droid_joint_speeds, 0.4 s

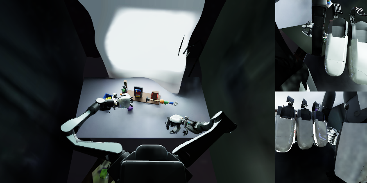R joints -77 -40 47 -15 53 -20, 234 -177 74, -56 73 -40, -83 -52 20, 20, tips 43 100 72, 45 52 77, 22 79 11, 36 77 -2, 48 76 -19. L joints 26 -39 56 83 -46 54, 430 183 182, 47 0 -88, 4 -100 2, 35, tips 16 -104 83, 20 -42 83, 16 -73 18, 32 -72 8, 49 -71 -4. Camera -127 50 1248, 51 3 -86, 6 -100 0

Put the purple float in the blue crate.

[0.00, 0.00, 0.00, 0.00, 0.00, 0.00, 0.72, 0.000, 0.000, 0.000, 0.000, 0.000, 0.000, 0.000, 0.000, 0.000, 0.000, 0.000, 0.000, 0.000, 0.000, 0.000, 0.19, -0.19, -0.22, -0.71, 0.64, 0.13, 0.41, -0.003, -0.015, 0.002, -0.002, 0.012, 0.003, 0.000, 0.000, 0.000, 0.000, 0.000, 0.000, 0.000, 0.000, 0.000]
